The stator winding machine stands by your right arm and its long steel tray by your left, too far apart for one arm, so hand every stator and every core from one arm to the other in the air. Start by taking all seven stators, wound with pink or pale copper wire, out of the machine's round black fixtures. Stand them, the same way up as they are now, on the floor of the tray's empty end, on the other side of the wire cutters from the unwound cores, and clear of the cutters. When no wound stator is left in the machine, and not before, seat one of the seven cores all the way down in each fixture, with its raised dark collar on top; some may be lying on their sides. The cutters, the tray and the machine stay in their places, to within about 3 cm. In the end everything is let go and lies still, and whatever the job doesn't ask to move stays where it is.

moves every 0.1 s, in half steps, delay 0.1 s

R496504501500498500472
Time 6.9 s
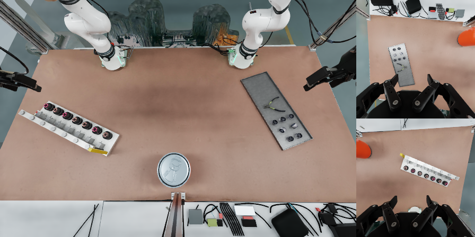C571 R357614324498599511400497505089e363567432 L623609318504600498401504490088e627566434

R493506500499498498472
R471524502496492498474
R450540503490484497489
R415568507484474492500
R391586518480468490500
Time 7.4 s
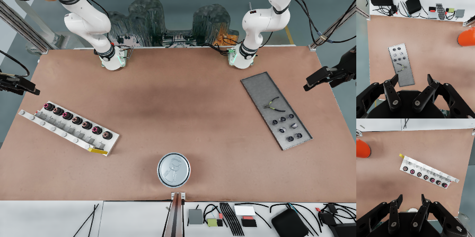C571 R354617323498600509400498502061e363567432 L623609318504600498401504490088e627566434

R375598530476462488500
R373604538473460485500
R379606539472458483500
R382608537471456485500
R383608531471456485500
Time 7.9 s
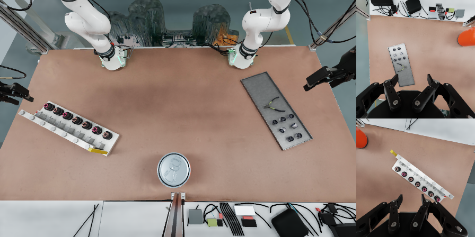C571 R325639323503600495403502476061e358565440 L623609318504600498401504490088e627566434

R385608527469456486500
R382608527465460484500
R377610523464462482500
R375616527459468483500
R372620530457474483500
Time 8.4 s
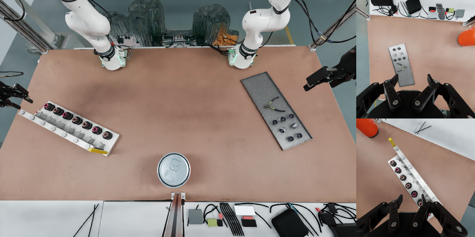C571 R301660330518596478414504449061e353566441 L623609318504600498401504490088e627566434

R379618539453484481500
R386614549449492479500
R401604558445502477500
R412596567443510475500
R430582570444514472500
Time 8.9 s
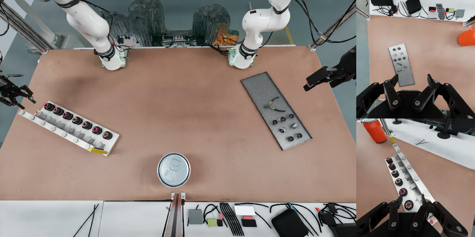C571 R279683340533580450418498443061e342571432 L623609318504600498401504490088e627566434

R439572572443518471500
R443566571443520468500
R443566571443522468500
R444562565448522472500
R445560560451520475500
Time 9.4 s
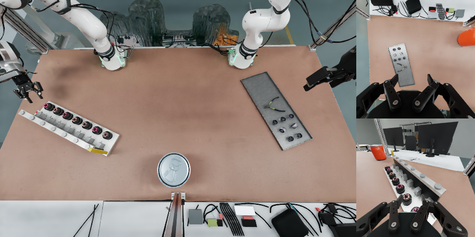C571 R268698357539549422411498455061e325580428 L623609318504600498401504490088e627566434

R450548540459516479500
R457538525465512484500
R468522507474508489500
R475508497481506495500
R483494488487504500500
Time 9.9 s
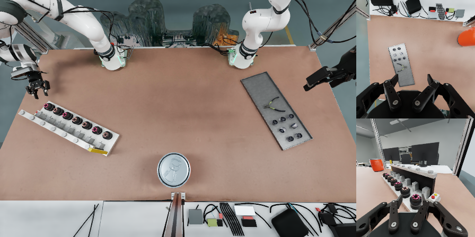C571 R262709368536527410407502464061e308593428 L623609318504600498401504490088e627566434

R486486485491502502500
R489482486493502500500
R489482488493502500500
R491484492493502500500
R492486493493504500500
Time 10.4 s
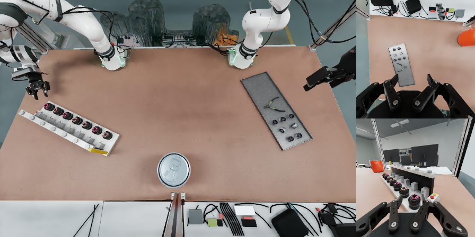C571 R261709367536524410407502463061e306596428 L623609318504600498401504490088e627566434

R494490495
R495494496
R497496500
hold
hold
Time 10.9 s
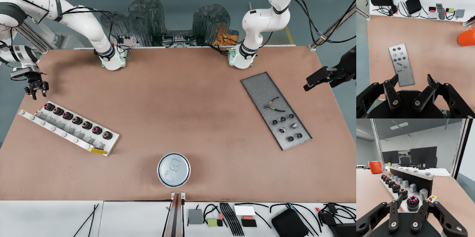C571 R260708366534522409406501465061e306596428 L623609318504600498401504490088e627566434

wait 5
R502504499
R503506498
R506514488
R510524480
R514536472
R516546468
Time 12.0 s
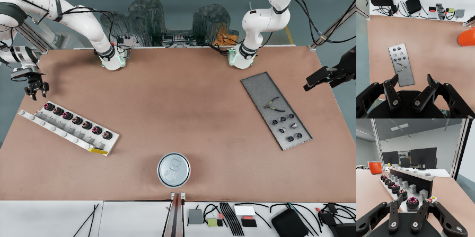C571 R260707364534521408406500465061e306596428 L623609318504600498401504490088e627566434

R515552466
R513552465506498501500
R510548467507498502500
R507544470507498502500
R503536475507498502500
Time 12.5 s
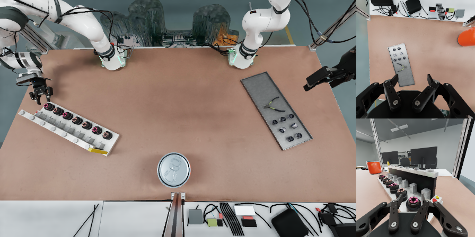C571 R264714358534519408406501465061e305600425 L623609318504600498401504490088e627566434

R501528482507498502500
R497522490505498504500
R495518494505500504500
R494516495
R496516495
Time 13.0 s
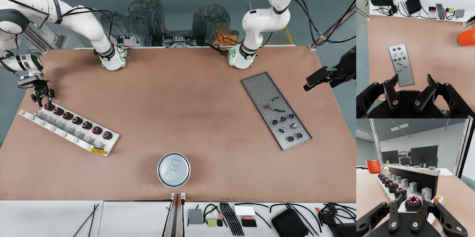C571 R265716356535520408406501465061e304601424 L623609318504600498401504490088e627566434

R496516495505500504500
R499514496
R499510496
R499506498
hold
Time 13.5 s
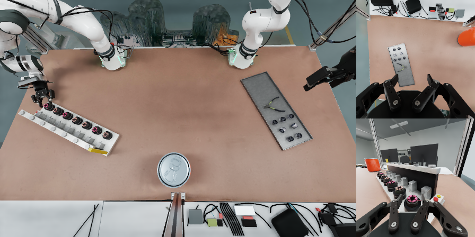C571 R265718355534522409406500465061e305601423 L623609318504600498401504490088e627566434

R497500502
R498498504
hold
hold
hold
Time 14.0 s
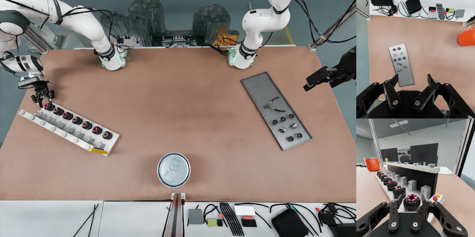C571 R264719356534523409406500465061e304602423 L623609318504600498401504490088e627566434

hold
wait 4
R501498502499500498460 L500500500500500500469
R501496502499500498460 L500500500500500500469
R501496502499500498460 L500500500500500500470
R501496502499500498460 L500498500500500500486
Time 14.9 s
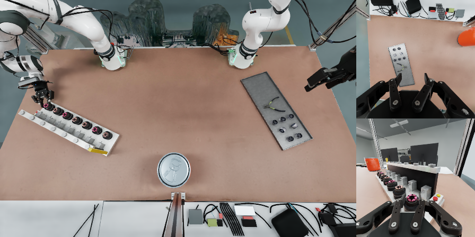C571 R264719355534523409406500465044e305602422 L623609318504600498401504490072e627566434

R501494502499500498465 L497500500
R501492502499500498465 L496502501
R500476500499500498465 L480510503
R500460500 L465520507500502500500
R504436499 L438536512
